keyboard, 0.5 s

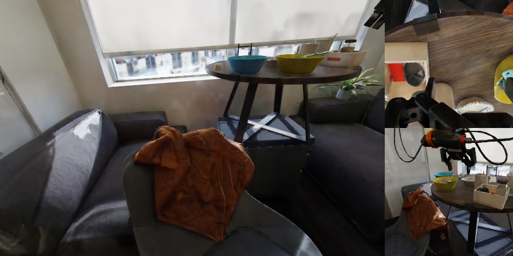R 667 -7 688, -26 92 28, -86 -9 -51, 85. Camera 144, -3 49 87, 100 5 0

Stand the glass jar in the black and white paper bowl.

> d45 r2 w54 i4 e2
